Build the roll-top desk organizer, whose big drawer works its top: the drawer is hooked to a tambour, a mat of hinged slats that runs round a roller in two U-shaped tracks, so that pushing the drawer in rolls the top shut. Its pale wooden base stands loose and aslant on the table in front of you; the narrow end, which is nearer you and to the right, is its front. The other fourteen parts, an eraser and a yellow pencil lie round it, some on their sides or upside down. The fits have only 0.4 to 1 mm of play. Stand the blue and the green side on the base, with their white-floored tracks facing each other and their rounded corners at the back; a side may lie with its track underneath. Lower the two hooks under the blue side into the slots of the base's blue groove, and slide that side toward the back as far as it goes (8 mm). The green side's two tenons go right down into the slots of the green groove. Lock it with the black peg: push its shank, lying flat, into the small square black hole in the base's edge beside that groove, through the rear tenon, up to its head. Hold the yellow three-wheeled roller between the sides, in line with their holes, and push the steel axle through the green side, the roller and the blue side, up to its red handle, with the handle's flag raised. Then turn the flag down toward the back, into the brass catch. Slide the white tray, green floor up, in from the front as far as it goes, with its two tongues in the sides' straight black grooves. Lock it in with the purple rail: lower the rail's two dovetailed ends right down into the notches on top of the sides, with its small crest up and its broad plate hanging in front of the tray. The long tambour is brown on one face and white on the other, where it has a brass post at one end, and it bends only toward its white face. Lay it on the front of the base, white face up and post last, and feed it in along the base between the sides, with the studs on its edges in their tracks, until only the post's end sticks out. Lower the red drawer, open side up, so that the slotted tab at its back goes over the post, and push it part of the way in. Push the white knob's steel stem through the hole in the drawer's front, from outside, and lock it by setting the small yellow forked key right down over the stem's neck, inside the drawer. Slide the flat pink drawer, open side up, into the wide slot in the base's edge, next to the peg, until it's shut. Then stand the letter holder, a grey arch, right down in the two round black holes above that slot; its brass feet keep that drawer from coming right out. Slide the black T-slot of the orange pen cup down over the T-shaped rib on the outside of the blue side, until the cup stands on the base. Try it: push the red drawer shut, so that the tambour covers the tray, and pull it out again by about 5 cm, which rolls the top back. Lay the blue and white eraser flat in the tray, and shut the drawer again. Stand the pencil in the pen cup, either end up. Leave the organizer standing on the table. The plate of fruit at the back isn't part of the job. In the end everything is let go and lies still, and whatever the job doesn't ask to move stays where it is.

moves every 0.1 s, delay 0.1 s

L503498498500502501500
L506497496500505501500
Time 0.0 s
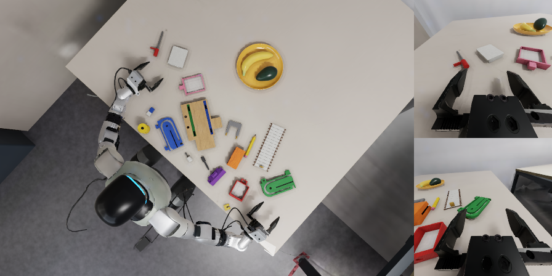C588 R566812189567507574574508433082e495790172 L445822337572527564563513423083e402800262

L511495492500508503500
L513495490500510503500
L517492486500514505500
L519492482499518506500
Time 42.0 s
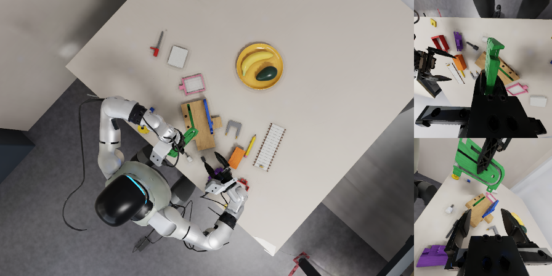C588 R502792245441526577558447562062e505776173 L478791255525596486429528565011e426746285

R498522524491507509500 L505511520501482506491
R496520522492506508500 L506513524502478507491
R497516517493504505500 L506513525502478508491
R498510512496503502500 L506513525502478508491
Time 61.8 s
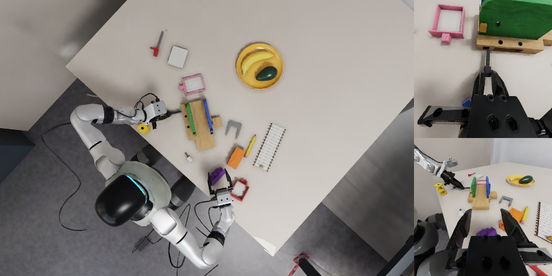C588 R510802231475519595597505525060e498769159 L460827291568573513520498402013e393764279

L497504502
L497502501
L497502501
L497502501
L497502500
L497502500
L498501500
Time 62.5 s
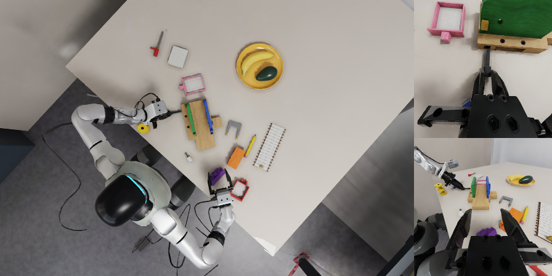C588 R510802231475519595597505525060e498769159 L460828291567573513521499402013e393765280

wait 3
L501498502501500499507
L503496503
L503496503
L504497503
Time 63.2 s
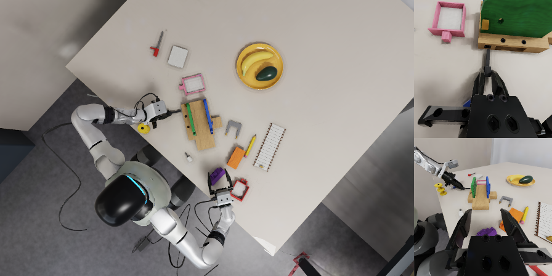C588 R510802231475519595597505525060e498769159 L460828292567573514521499402014e393765280

L504498503
L506498503
L507498502
L509497503
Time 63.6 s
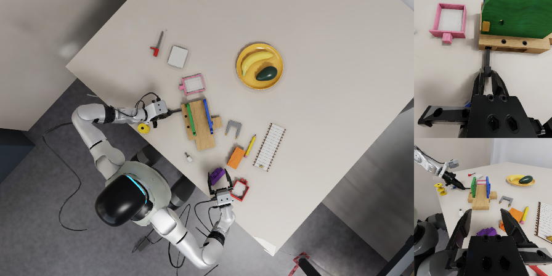C588 R510802231475519595597505525060e498769159 L460828292567573514520500402014e394765280

L510497503500499499500
L507498503
L508498502
L509497503
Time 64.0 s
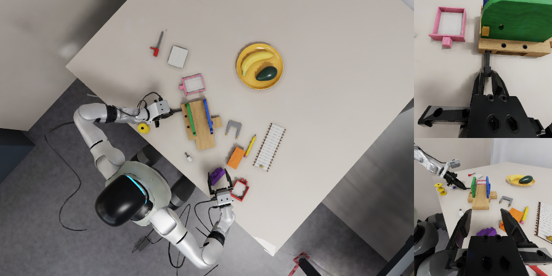C588 R510802231475519595597505525060e498769159 L463828293567573514520500402014e395766280

L509497503
L509497503
L510497503
L509497502
